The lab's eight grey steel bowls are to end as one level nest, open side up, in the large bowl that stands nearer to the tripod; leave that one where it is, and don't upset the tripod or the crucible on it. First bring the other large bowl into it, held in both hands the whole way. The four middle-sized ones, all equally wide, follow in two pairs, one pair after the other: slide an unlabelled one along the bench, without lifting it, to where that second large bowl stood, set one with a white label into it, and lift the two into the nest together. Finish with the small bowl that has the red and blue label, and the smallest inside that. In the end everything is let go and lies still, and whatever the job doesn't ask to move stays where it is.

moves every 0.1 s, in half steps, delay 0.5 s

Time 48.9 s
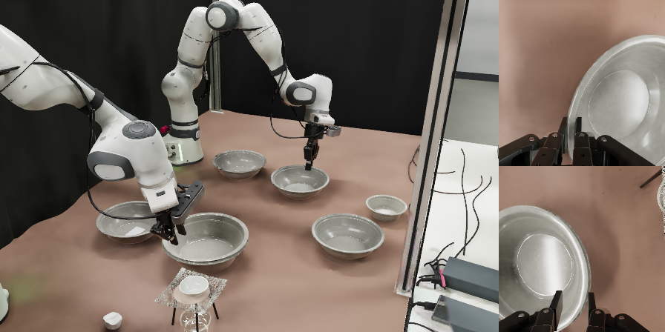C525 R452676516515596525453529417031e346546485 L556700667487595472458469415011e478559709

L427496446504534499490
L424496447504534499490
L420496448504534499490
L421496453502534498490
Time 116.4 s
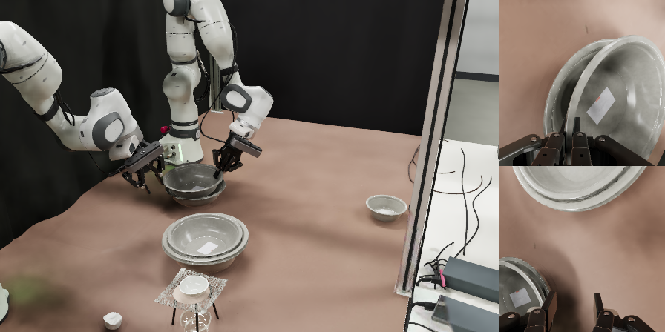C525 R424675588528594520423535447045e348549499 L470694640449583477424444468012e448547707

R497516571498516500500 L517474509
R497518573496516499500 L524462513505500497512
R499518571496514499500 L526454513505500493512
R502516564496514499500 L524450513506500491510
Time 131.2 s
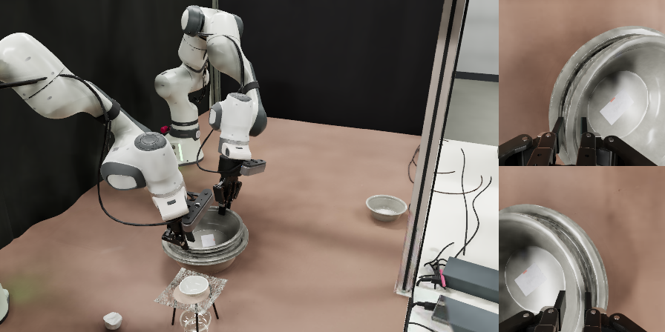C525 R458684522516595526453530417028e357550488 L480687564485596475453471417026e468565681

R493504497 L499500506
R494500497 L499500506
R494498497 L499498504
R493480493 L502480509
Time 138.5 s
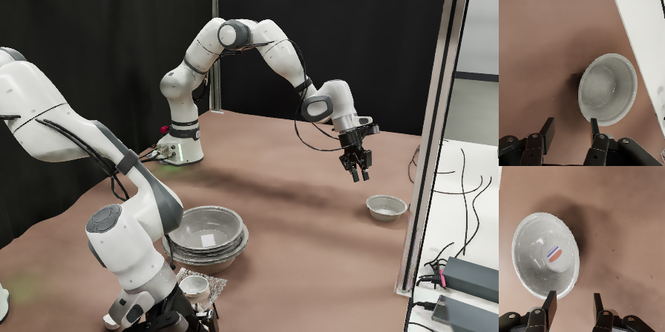C525 R477684422545589498411545509044e371557470 L598688621527588461550452427045e493576698

R521518477494502497500 L524516490
R518514481494502497500 L518516489
R515510485494502497500 L512516488
R513508486 L508516487
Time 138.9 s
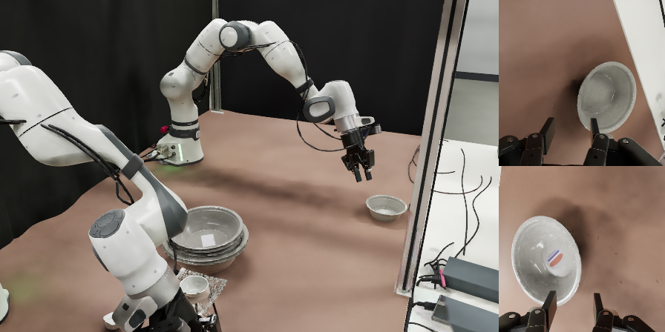C525 R479686421546589497412546511044e373559469 L601688622529588461552452429045e494578698

R513506486 L508516487
R512506488 L507514487
R510508490 L506514489
R507506493 L501512492
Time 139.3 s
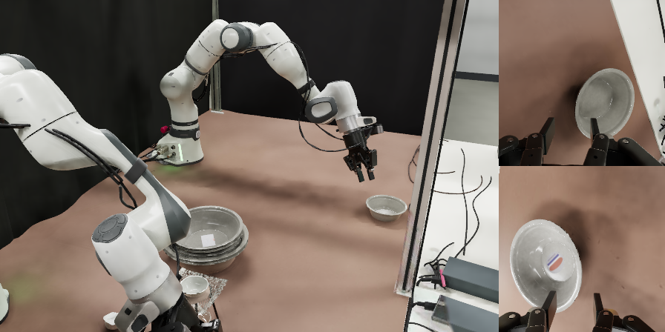C525 R480687419546589496412546511044e375560468 L603689622530587461552451430045e495579698

R505504495 L501506496
R503500496
hold
L499498504
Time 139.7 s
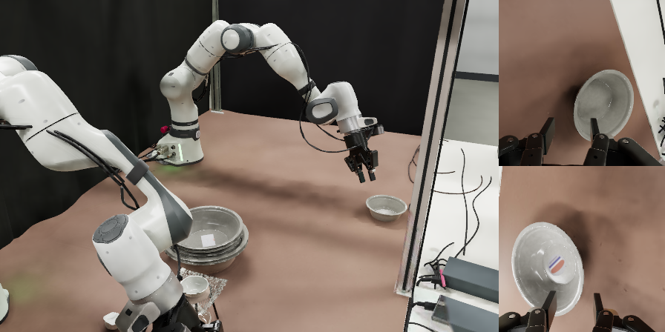C525 R481688418547588495412547511044e375560468 L604689622530587461553451431045e495580697

L497498504
R497498504 L497498504
R497498504 L496498501
L496498501
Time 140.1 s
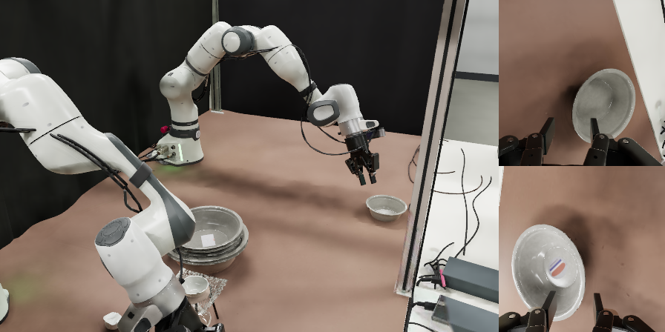C525 R482689417547588494413547511044e377562468 L605691620529588461554452431045e496581696

L496498501
L496498501
L496498501
R501516496 L501516494
R504534491 L505532485
R515556486 L513554474
R526572482 L521570465
R536576482 L529572463
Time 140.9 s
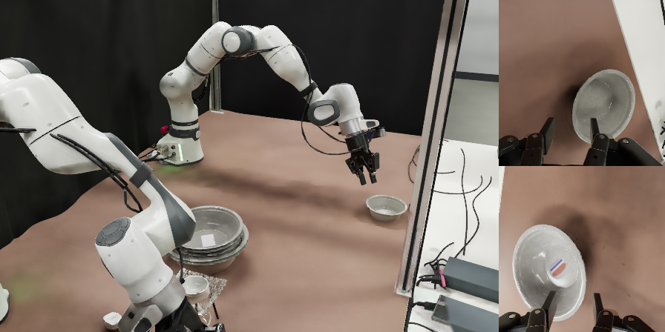C525 R482688417547588494413548511044e377562467 L605691621529588462554452431045e496581696

R542572483 L534568462
R537556487 L534552470499498494500
R533542488 L533538476499496494500
R527530489 L532526482497496493500
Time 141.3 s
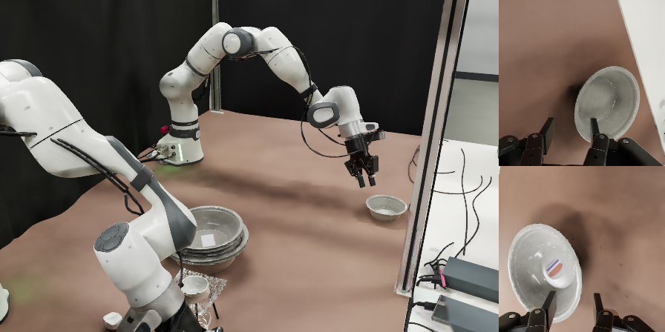C525 R482692417547588495413548511044e378563466 L604694619528588462554453430045e497583695

R524524490 L529520485497498493500
R518516491 L527516489497498493500
R514512492 L524512492497498493500
R512510492 L520510494
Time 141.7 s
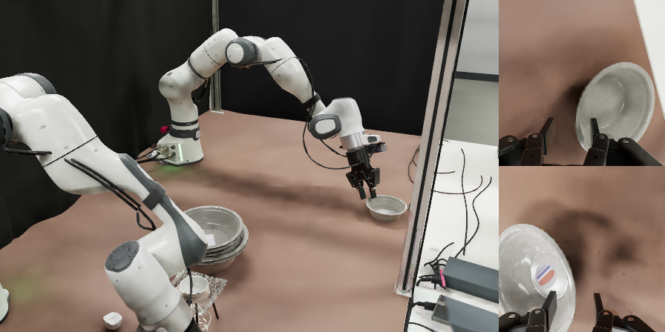C525 R485701416547588495412547511044e384569463 L605703615527589463554454429045e499591691

R509508494 L518508493
R507508493500500498460 L518506493499498496460
R507508495500500500460 L517506495499498496460
R505506497500500500460 L515506495499498496460
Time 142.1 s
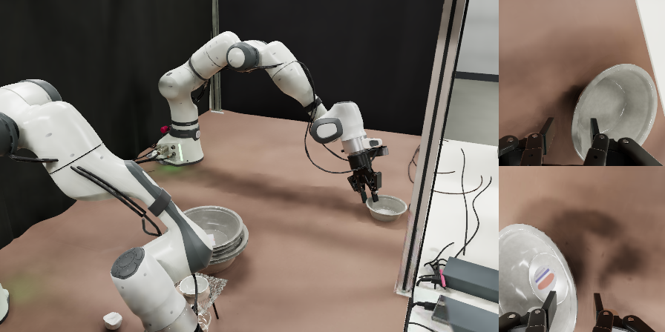C525 R487703416547588494413547511044e386572462 L606705614527589463554454430045e500594690

R502502498500500500470 L511506496499498496468
R500500500500500500480 L504504499498500498477
R500498500500500500490 L502502500500500500487
R498498500500500500492 L500498502500500500493
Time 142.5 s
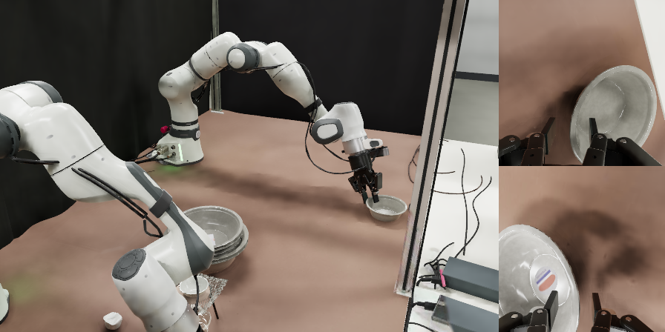C525 R488704415547588494413548511036e387572462 L607706613528589463554454430037e501595690

R498498500500500500492 L498498502500500502493
R498498500500500500492 L498498502500500502493
hold
hold
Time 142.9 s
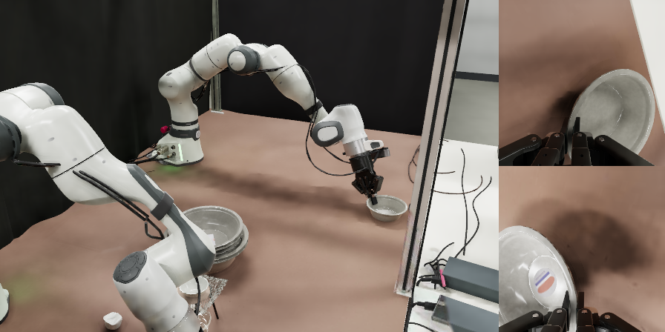C525 R489705415547588494413548511009e388573461 L609707613530588462554452431007e501596689

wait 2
R500478500 L498484502
R500458502 L498472502
R500432502 L498452502
R497412506 L493436503
R493410515 L491436504
R486420522506500503492 L488446508
R479436525506500503492 L486462510
R476452522507502505492 L484476511
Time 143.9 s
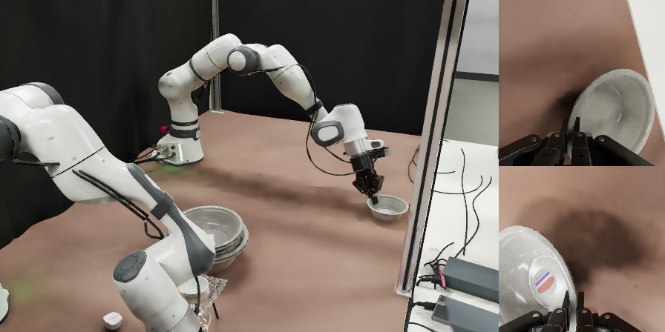C525 R489703414548588493413548510009e387572462 L610705612530587462554451431007e501596689

R476468522507502505492 L482486511
R476474520507502505492 L482490511
R478476520505502505492 L482492511
R480474519505500505492 L482492511
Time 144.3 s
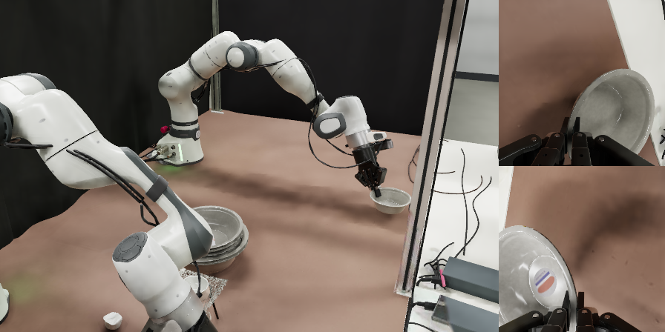C525 R492690412549587492414550509009e383568465 L611697612531587461554451431007e500593690

R480472519505500505492 L484492509
R480472519505500505492 L486492508
R480474519507502503492 L491494504
R480480521507502503492 L495498503
